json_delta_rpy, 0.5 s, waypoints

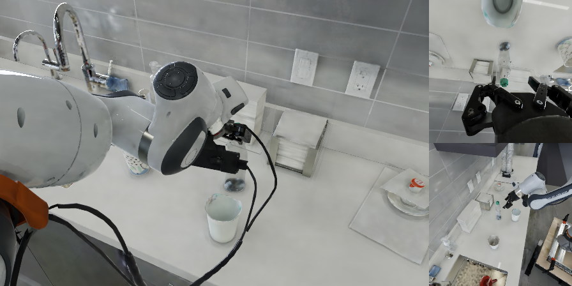R 585 170 400, 57 19 -80, -38 92 -6, 88. Camera 91 -242 950, 56 50 -66, 67 -74 0

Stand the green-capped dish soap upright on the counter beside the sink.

{"arm": {"position": {"x": 10.3, "y": -10.4, "z": 5.8}, "rotation": {"roll": 4.2, "pitch": -1.9, "yaw": -1.9}, "grip": 1.00}}
